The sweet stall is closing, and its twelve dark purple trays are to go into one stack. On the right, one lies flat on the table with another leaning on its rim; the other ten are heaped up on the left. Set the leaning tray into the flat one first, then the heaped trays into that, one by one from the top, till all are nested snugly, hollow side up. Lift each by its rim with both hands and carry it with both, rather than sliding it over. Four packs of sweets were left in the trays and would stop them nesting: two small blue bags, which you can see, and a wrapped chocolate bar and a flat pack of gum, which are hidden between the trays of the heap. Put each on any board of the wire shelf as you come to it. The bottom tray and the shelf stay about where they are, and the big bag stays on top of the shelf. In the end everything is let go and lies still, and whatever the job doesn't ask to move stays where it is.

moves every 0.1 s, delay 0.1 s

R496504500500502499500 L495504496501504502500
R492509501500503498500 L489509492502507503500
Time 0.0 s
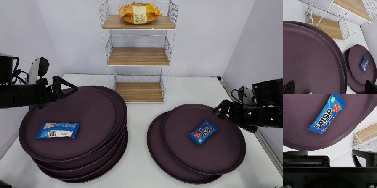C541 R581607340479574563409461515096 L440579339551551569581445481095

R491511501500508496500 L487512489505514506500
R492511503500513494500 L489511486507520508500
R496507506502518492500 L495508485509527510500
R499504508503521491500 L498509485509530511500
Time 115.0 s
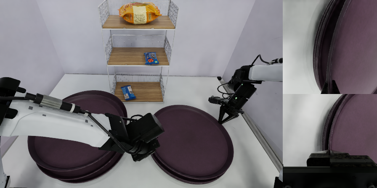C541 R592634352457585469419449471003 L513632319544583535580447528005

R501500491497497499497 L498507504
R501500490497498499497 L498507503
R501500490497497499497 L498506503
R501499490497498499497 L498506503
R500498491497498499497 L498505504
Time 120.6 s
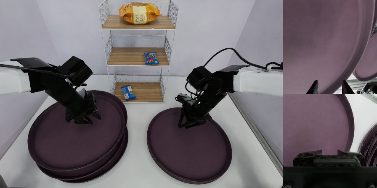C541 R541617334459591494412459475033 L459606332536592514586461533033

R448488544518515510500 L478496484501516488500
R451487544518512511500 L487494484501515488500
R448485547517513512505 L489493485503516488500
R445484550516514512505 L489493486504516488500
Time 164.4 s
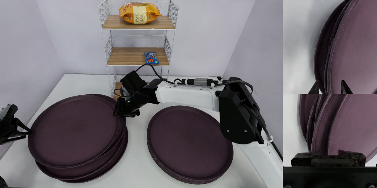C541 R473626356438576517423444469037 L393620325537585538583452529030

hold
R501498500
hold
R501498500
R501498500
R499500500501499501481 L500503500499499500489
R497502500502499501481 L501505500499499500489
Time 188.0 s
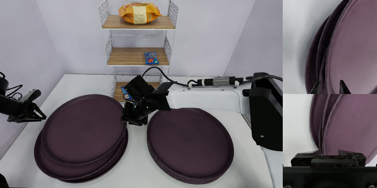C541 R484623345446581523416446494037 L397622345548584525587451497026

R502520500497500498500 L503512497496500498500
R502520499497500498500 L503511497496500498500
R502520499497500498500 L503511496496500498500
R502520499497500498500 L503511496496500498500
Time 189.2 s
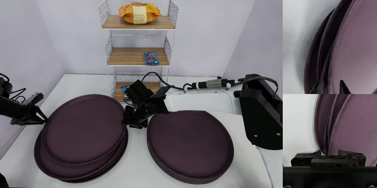C541 R484629345448583521415447496037 L398625344550584522586449498026

R500497500
R500497500
R500497500
R500497500
R500497500
R500497500
R500498500
R500497500
R500498500
R500498500
R500498500
R500498500
R499500500500500500481 L501502501501500500492
R497501500500500500481 L502505501501500500492
R496503500500500499487 L504507501500500500494
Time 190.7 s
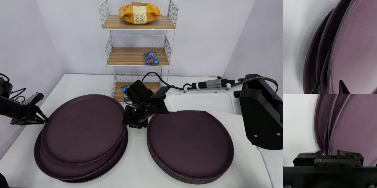C541 R484629345448583521415447496026 L398625344550583522586449498022

R496503500500500499494 L503507499500500500494
R497502501500500499495 L502506498499500500494
R498502502 L501505498
R498502502 L500505498
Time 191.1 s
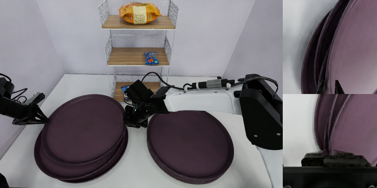C541 R484629345448583521415447496015 L399626345550583523586449497014

R498502502 L500505498
R498502502 L500505498
R498502502500501500495 L500504498499499499495
R498502502500501500495 L500503498499499500495
R500503501500501499486 L499501499500499500488
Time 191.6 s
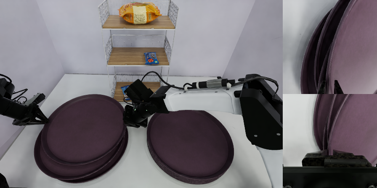C541 R484629346447582521415447496012 L399627344550583522586449498010

R500502501500501499489 L499500500500500500491
R497503501500500500495 L501501500500500500495
R496505501500500500495 L503503500501501500495
R496505501500500500495 L502503500501501500495
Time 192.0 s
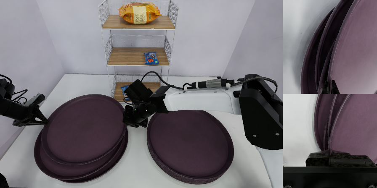C541 R484629346448583521415448496005 L399627344550584522586449500005

R496505501 L502502500
R496505501 L502502500
R496505500 L502502500
R496505500 L502502500
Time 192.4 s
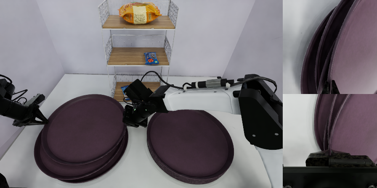C541 R484629346449583521415448496005 L399627344550584522586448501005

R496505500 L502502500
R496505500 L502502500
R496505500 L502502500
R498497500 L501494500500501500495
R500488499499500500495 L500486500
R502481498 L502479499
R504475497 L504472500
R517473493 L516468498501501500495
R530471489500501501495 L529466494
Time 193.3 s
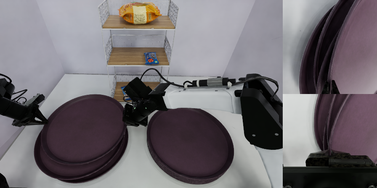C541 R484627345450584519414449497005 L399626344550584521585448502005

R530473489 L529468494
R536473487500501501495 L536470492502501499495
R538480486 L538477490
R542485484 L542483488
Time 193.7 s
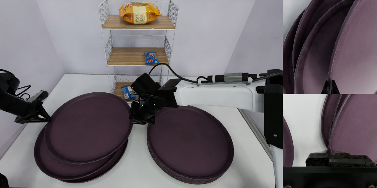C541 R493622343450585519414450498005 L407620342550584519586449502005

R545486484500501501495 L546483490502501499495
R545485488 L547481493503501499495
R546487490502501502495 L548482495504501499495
R533489493503501502495 L535484498504501499495
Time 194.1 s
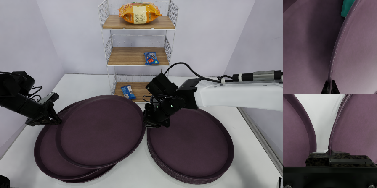C541 R506620338451586516413451500006 L421619338551585515586448503005

R532490496503500502495 L535486501505501499495
R534491498503501502495 L537486503505501499495
R544492497503501502495 L546487502505501499495
R534491497503501503495 L536486504506501499495
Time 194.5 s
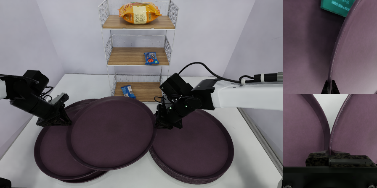C541 R517619336452586515413451502006 L432618336551585513586448504005

R534491500504501503495 L537487506506501499495
R535492502504501503495 L538488508506501499495
R543494503504501503495 L546488510506501499495
R534492503504501503495 L537488512507502499495
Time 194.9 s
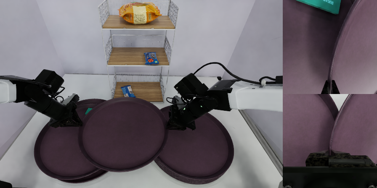C541 R528619334452587514413452502006 L443618335551585512586448504005

R535492505504502503495 L538487515507502499495
R536493506505502503495 L540487515507502499495
R544495505504502503495 L547488515507503499495
R534493504504502503495 L538488514507502499495
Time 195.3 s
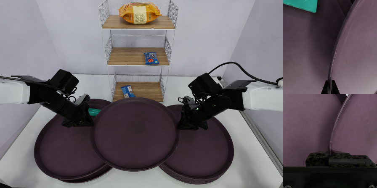C541 R540619335453587514412452503006 L454619336551585512585448504005

R534493504505502503495 L538487513507502499495
R536495503505502503495 L539487512507502499495
R545496501504502503495 L548488512506503500495
R535495501504502503495 L539488511506503499495
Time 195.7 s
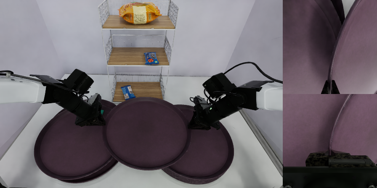C541 R551620336453587515413452504006 L466619338552585511585448503005

R535495500504501502495 L538488510506502499495
R535497499504501502495 L539488507506502500495
R544498497503501502495 L547488506506502500495
R549499495504501502495 L552489505506503500495
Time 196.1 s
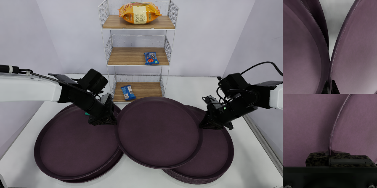C541 R562619336452587515413451506006 L477619339552585511585447503005

R548499493504501501495 L551490504506503499495
R537500492503500501495 L540490503506503500495
R534501492503499501495 L538490502506503500495
R534502492503499501495 L537490501506503500495
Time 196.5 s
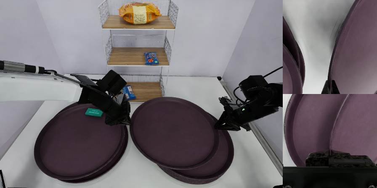C541 R577619335452586517413451508006 L491620339553584511585447501005

R535503491503499501495 L538491501506503500495
R533505490 L537492501505503501495
R527507490 L530495501505503501495
R521510491502499502495 L525496501505503501495
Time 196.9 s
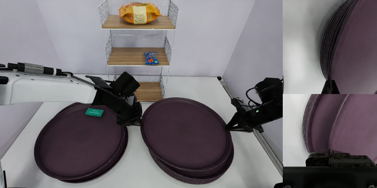C541 R588620334453586518413451508005 L503621339553584511584446500005

R511509492 L515495500504502501495
R505513494502498502495 L509498501504502502495
R502514496502499502495 L506500503505502501495
R501515497502499502495 L505501505505502501495
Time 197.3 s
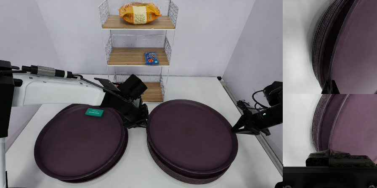C541 R592622333453586518414450509005 L507623338553584510584446500005

R501512498503499501495 L504499505506502501495
R500511499503499501495 L504499505506502501495
R499511498503498501495 L503499505506502501495
R499513499503498501495 L503501505506502500495
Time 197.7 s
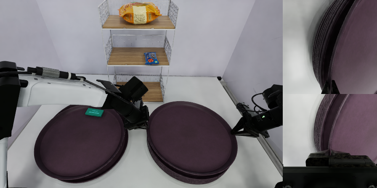C541 R593624332452586518414450509005 L508625338553584509585447500005

R499514499503499501495 L503503505506501500495
R499513499503499501495 L503503505506502500495
R499510499503499501495 L503499505507502500495
R499507499503499501495 L503496506507502500495
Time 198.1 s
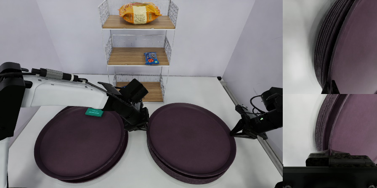C541 R593627332452586518414450509005 L508627338553585509585447500005

R499505499503499501495 L503495506507502500495
R499504498 L502494505506502500495
R499504498 L502494505506502500495
R499504498 L502494505506502500495
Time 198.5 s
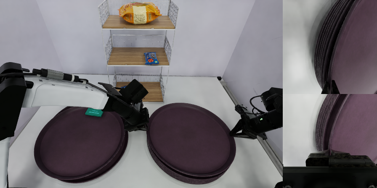C541 R593627333452586518414450509005 L508628338553585510585447500005

R499503498 L503494505506502500495
R499502498 L503494504505502499495
R499500497 L503494504504502499495
R499499497 L503494503504501499495
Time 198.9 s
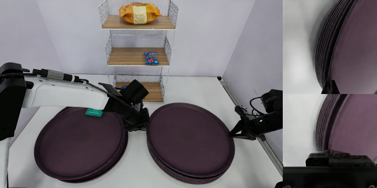C541 R593629333451585520415449508005 L508628338552585511586448499005

R499499497 L503494503503501499495
R499499497 L503494502503501499495
R499499497 L503494501
R499500497 L502494501
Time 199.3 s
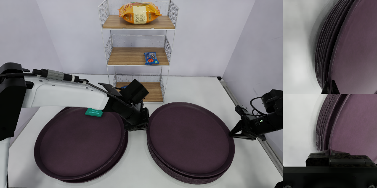C541 R593628333451585521414449507005 L508628339552585512585448498005

R499500497 L502495501
R500501497 L502495500
R500500498 L502495500
L502495500
L502495500
L502495500
L502495500
L501495500
L501495501
L501496501
L501496501
R502500499499500500514 L499495501500501499514
R503499499499500500511 L498495501500500499511
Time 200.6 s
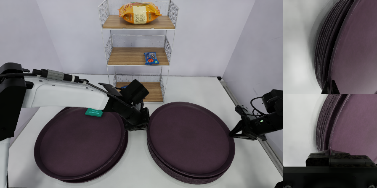C541 R593628333451585521414449506005 L508628339552585513586448496005

R506497500499500500524 L495494501500500499524
R506495503501500501514 L491495503497496498514
R508490506503499500514 L487499504495494500514
R508486508504499500505 L484502504493493501505
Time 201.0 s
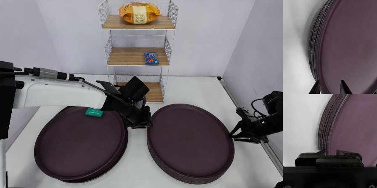C541 R594629330451586517414449509030 L509622338554583515584447487029

R506485510505498500500 L484498502492493502500
R504487509504499500500 L484492502492494502500
R502489509504499500500 L474490506496500502500
R502490509504499500500 L465491512500506501500
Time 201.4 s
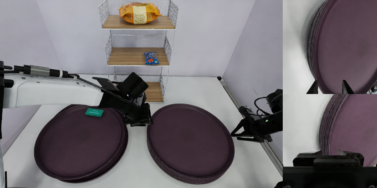C541 R595626330451586517414449509033 L509617338555582516583447483033

R502490510505499500500 L452500516502510501506
R502489510505499500500 L443511518503513501506
R502490510505499500500 L452523510498510503500
R502490511505499500500 L455527508498511502505
